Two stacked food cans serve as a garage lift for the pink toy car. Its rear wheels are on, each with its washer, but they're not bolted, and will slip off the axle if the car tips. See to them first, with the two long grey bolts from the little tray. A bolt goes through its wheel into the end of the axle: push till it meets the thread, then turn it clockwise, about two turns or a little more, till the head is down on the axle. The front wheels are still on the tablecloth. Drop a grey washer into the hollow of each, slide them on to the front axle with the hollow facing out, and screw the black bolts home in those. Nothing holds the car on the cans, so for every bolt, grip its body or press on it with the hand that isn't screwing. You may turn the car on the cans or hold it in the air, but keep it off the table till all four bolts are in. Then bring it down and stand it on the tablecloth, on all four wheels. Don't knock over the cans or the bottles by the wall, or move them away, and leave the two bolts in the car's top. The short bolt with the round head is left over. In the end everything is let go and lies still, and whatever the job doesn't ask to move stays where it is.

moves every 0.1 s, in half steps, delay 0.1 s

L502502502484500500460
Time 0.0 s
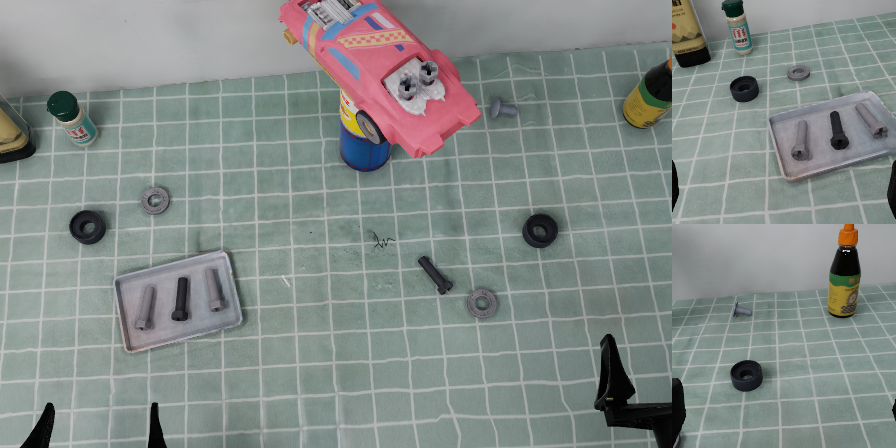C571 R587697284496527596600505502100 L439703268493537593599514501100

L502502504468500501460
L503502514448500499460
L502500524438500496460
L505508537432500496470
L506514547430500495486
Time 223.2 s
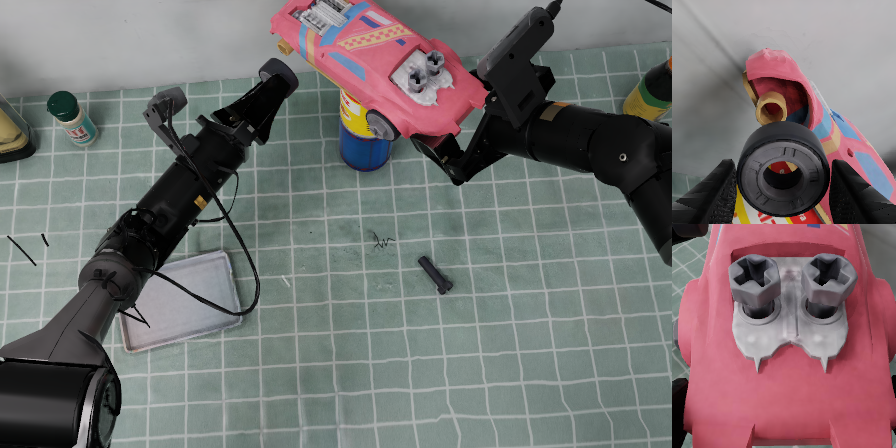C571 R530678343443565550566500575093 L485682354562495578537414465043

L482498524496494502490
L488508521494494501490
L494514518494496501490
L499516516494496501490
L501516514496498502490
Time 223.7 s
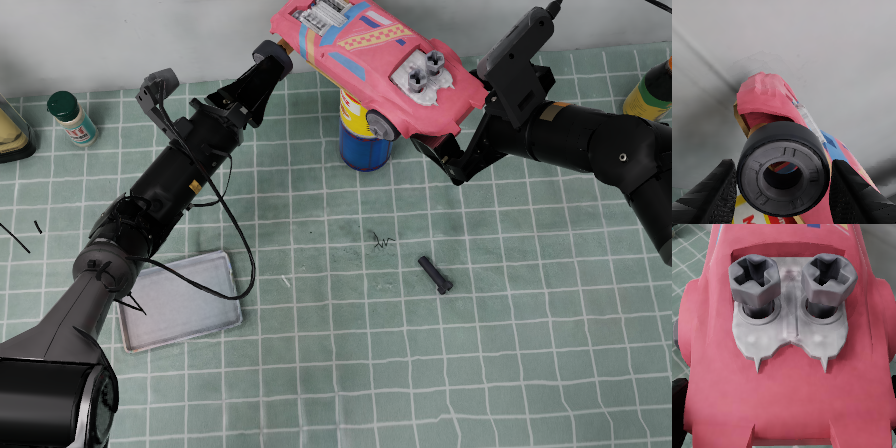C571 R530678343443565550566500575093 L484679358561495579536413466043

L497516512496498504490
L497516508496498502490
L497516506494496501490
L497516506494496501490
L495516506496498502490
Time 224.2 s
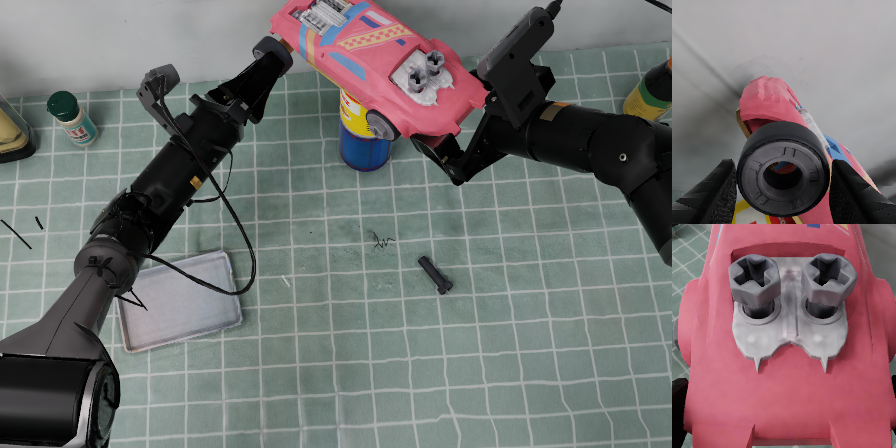C571 R530678343443565550566500575093 L484679358561495579537414466043

L498514504
L498508504
L498502502
hold
hold
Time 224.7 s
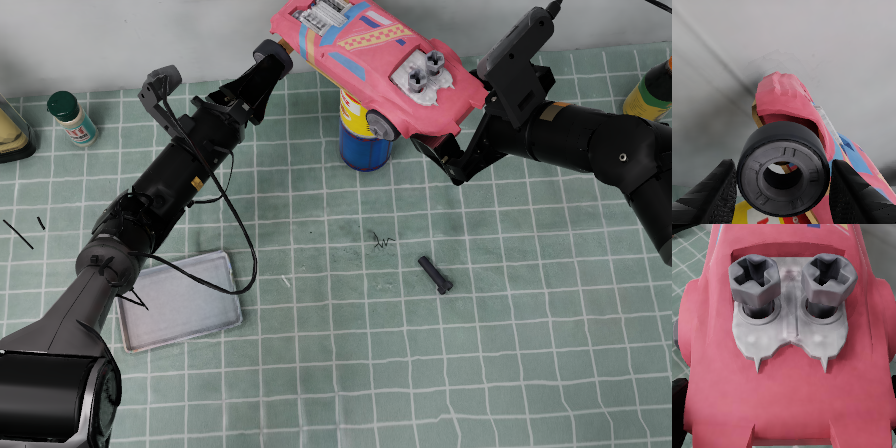C571 R530678343443565550566500575093 L484681359561497579538413468043

hold
L500498502
L501498506
L503498506
L505500509
L507502507
L509502507
L511502507
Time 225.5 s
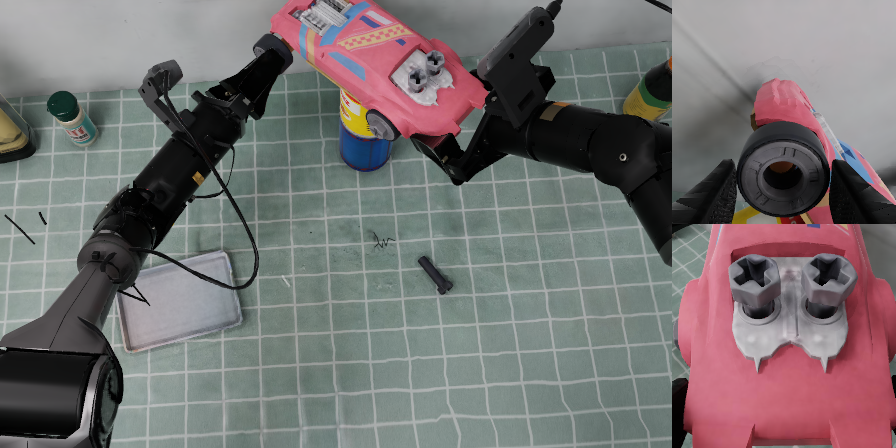C571 R531678343443565550567501574093 L484681360560496580538413467043

L515502509
L511504507
R496502498 L510504505
R496502496 L508504501
R496502496 L508504501
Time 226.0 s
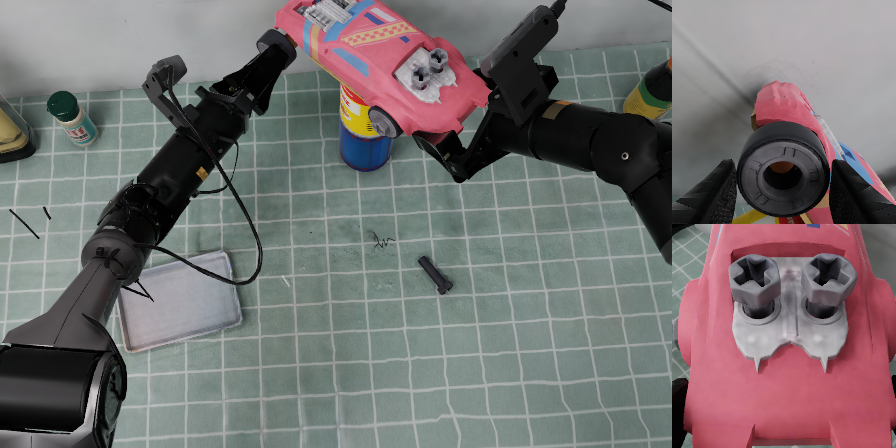C571 R531678343444565551568501574093 L485681362560496580538414467043

R496502496 L506504501
R496502496 L506504501
R496500496 L506504501
R496500498 L506502501
R496500498 L506502499
R496500498 L504502498
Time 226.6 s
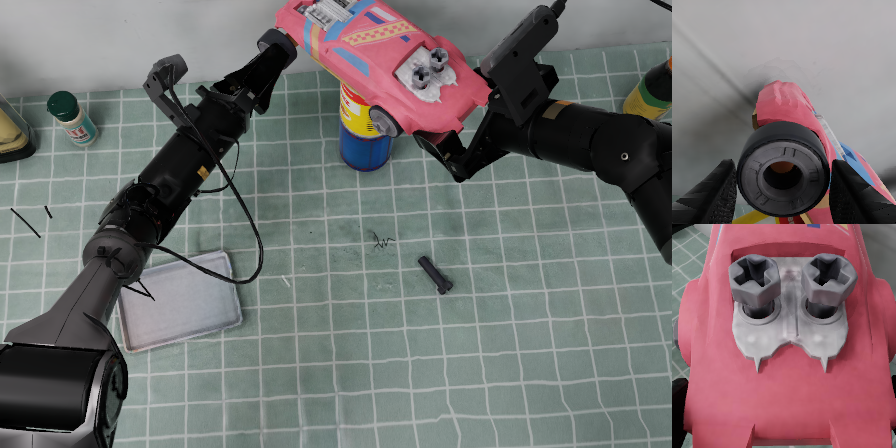C571 R531678344444565551568500574093 L485681362560496580538413468043

R496500496 L504502498
R496498498 L504502498
R496500498 L504502498
R496500496 L504500498
R496500498
R496500498
R496500498
R496500498
R496500498
R496500498 L493500489
L484500480
L481502472
L477498468
R509500507498506502490 L485502464
R513500511498508502490 L499508464
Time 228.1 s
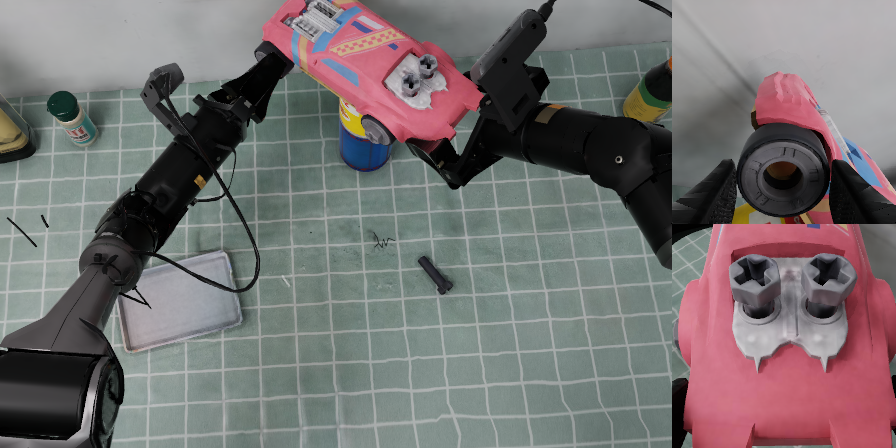C571 R529678342442565549564499577093 L484682359560497580537412469043

R515502513498508504490 L505512464
R515502513498508502490 L514516463
R513502513500508502490 L513514469
R509502511498508502490 L515512473500504504490
R509502511500508502490 L516512475500506504490
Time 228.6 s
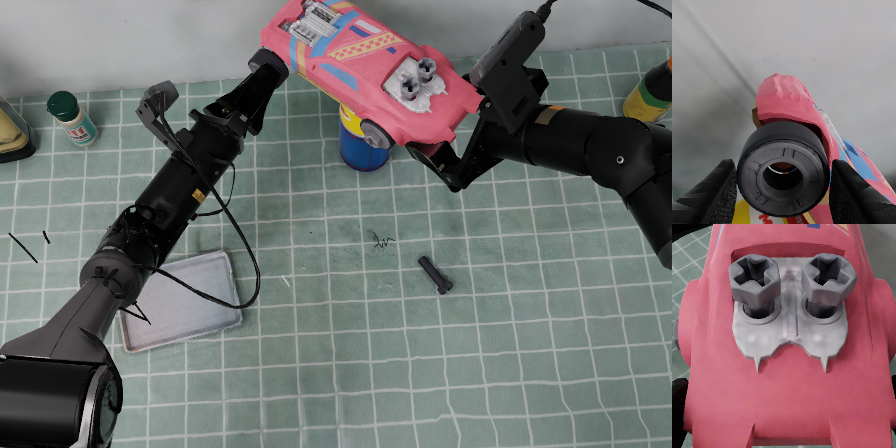C571 R529678341442566548563499577093 L483682356557495582537412469043

R509502511500506502490 L516512477500506504490
R507502509 L505504484
R506500505 L486496495
R506500505 L484492499
R504500502 L488490499
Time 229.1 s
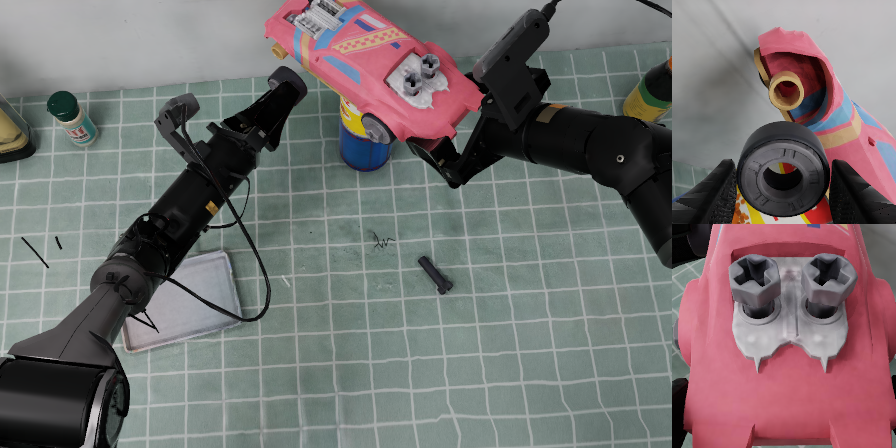C571 R529678342442565549566501575093 L488686353561498579538413469043

L488488501
L492490499
L496494500
hold
hold
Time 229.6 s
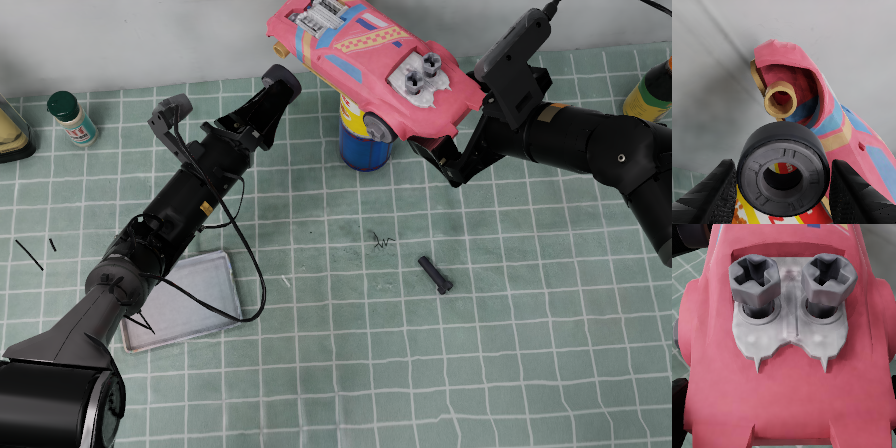C571 R530678342443565549566501575093 L486684353560496580538413468043

hold
L491496507
L483492514
L478488518
L478484522
L480486522
L480490522
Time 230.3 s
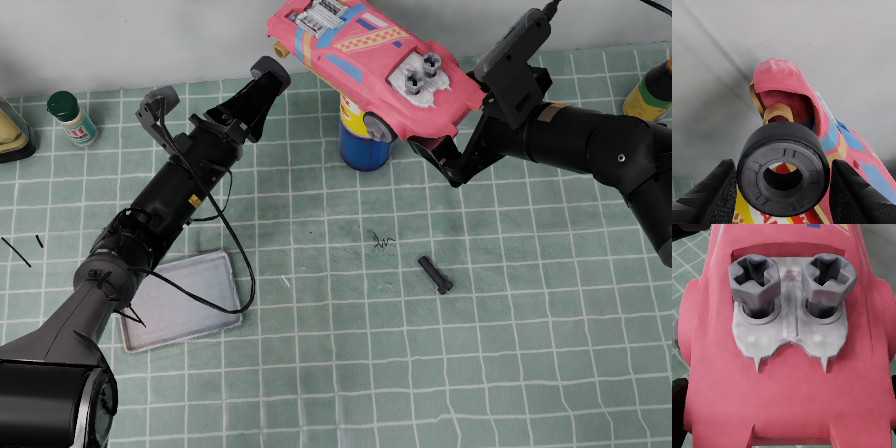C571 R530678342443565549566501575093 L483682355560495579537414466043

L490498519
L500504518
L506510517
L508512517494500501490
L507514515494500501490
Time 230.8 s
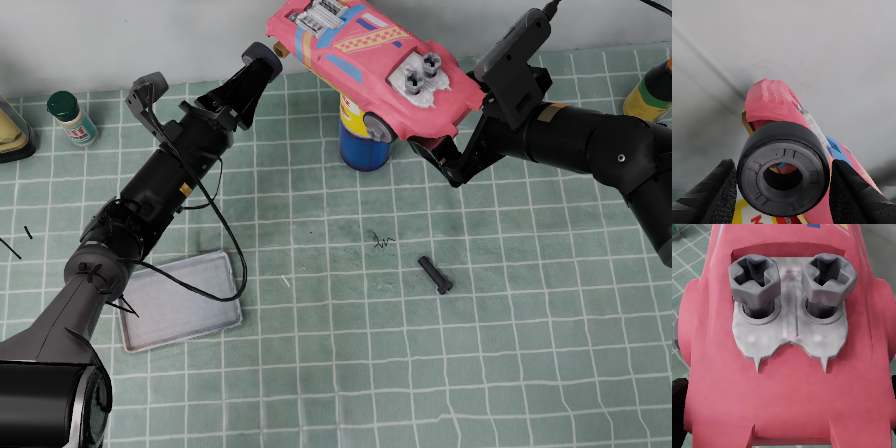C571 R530678342443565549566501575093 L481679357560494580538414466043

L507516511494500501490
L505516509494500501490
L505516509
L505516509
L505514509
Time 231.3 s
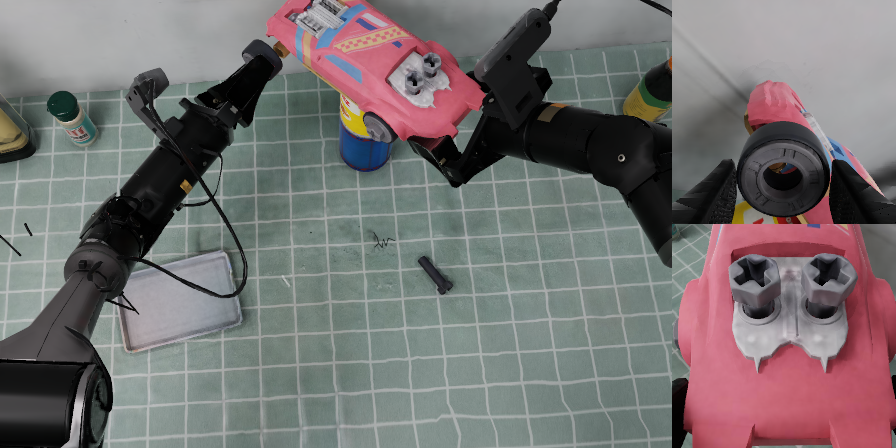C571 R530678342443565549566501575093 L481680358560495580538414466043

L506512505
L506508503
L504504500
hold
hold
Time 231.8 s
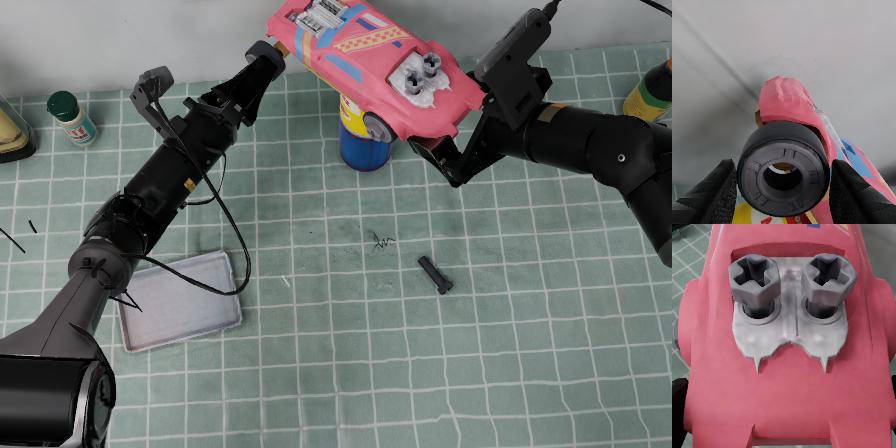C571 R530678342443565549566500575093 L482681358560497580538413468043

hold
L502500502
L504500502
L504500502
L506500505
L504498504
L503498506
L503498506
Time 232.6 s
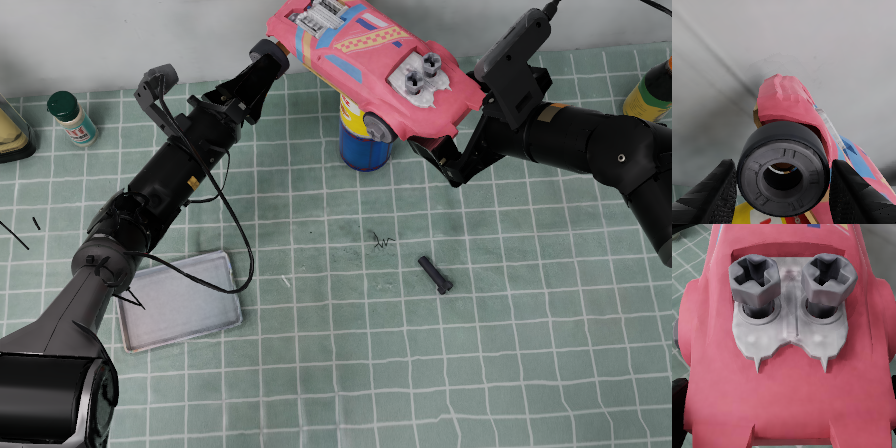C571 R530678342443565549566500575093 L483681359561497579538413468043

L503500506
L505500509
L507498511
L503498508
L499498506
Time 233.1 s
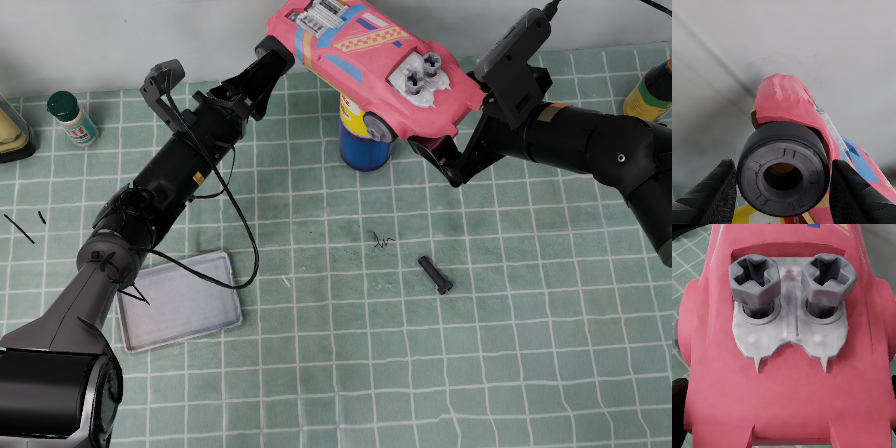C571 R530678342443565550566500575093 L485682360561498579539414468043

L498498504
L496498504
L496498502
L496498502
L498498502
hold
L500498504
L501498506
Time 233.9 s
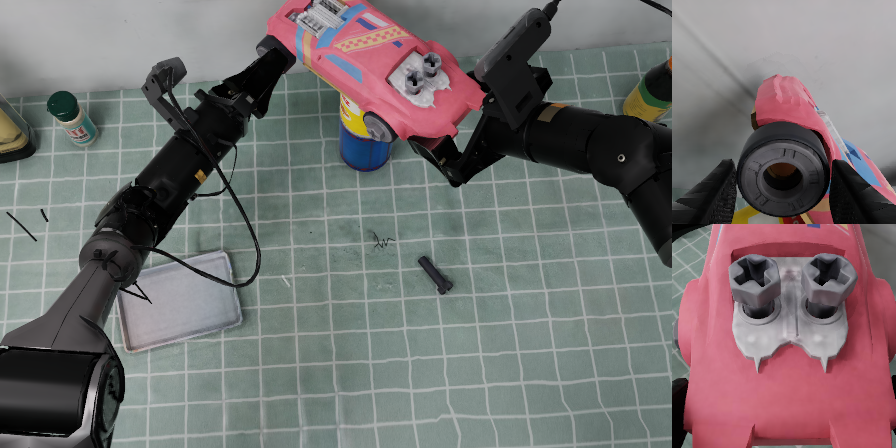C571 R530678342443565550566500575093 L485682361561498579538413468043

L505498509
L505498509
L505498509
L507498509
L505498507
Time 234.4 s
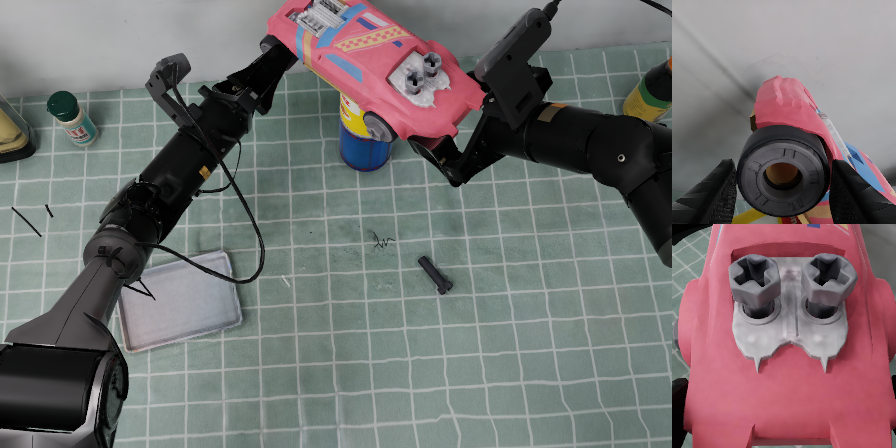C571 R530678342443565550566500575093 L486682362561498580538413468043

L502498504
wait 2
L500498502
L502498504
L502498504
L502498504
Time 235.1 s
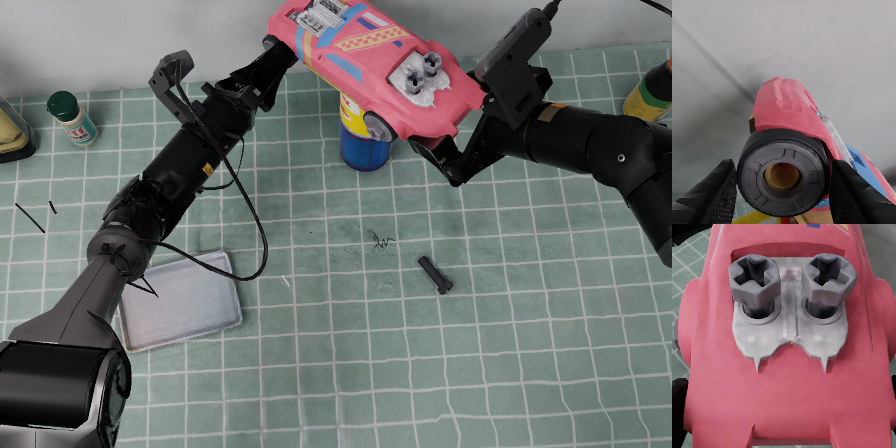C571 R530678342443565550566500575093 L487682363561498580538413468043

hold
hold
hold
hold
R500500500500500500507 L500498500500500500514
L498498500500500500508
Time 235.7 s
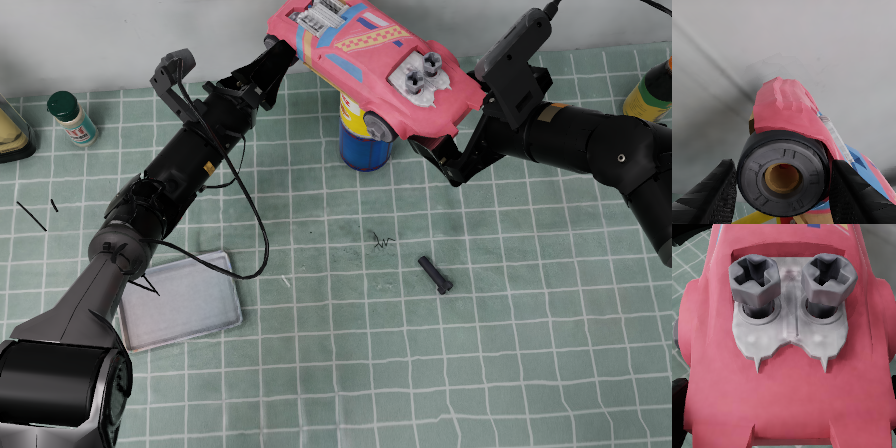C571 R530678342443565550566500575093 L487682363561498580538413468046

L500500500
hold
hold
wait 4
L482502480
L465504463
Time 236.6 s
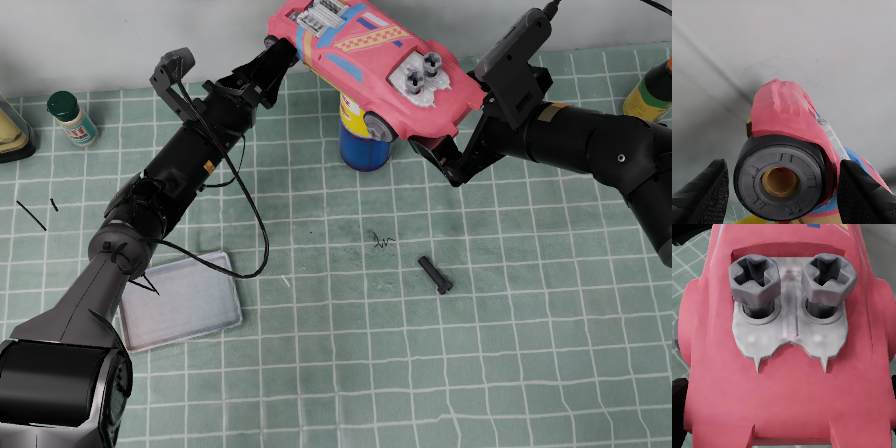C571 R530678342443565550566500575093 L487682363560498580538413469051

L481514420500500504500
L504514388503502506500
R500500500500500500514 L540524369503504512500
R500500500500500500508 L567530366502504516500
R509492493500500500505 L579534365500506520500
